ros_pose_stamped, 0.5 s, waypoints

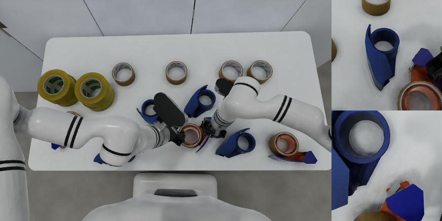R 264 -112 75, -14 7 -99, -45 -90 0, 6. L 264 3 154, 22 -36 -91, -74 -66 9, 14. Camera 159 17 849, 24 4 -97, 1 -100 -4
right_pose: {position: {x: 0.2642, y: -0.1119, z: 0.0746}, orientation: {x: -0.970, y: 0.228, z: 0.077, w: 0.017}}
right_gripper: {position: 0.0055}
left_pose: {position: {x: 0.2641, y: 0.0028, z: 0.1537}, orientation: {x: 0.895, y: -0.390, z: 0.176, w: 0.125}}
left_gripper: {position: 0.0141}

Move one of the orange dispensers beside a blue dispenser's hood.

right_pose: {position: {x: 0.2641, y: -0.1099, z: 0.0526}, orientation: {x: -0.970, y: 0.228, z: 0.078, w: 0.016}}
right_gripper: {position: 0.0000}
left_pose: {position: {x: 0.2639, y: 0.0228, z: 0.1317}, orientation: {x: 0.875, y: -0.432, z: 0.189, w: 0.112}}
left_gripper: {position: 0.0150}
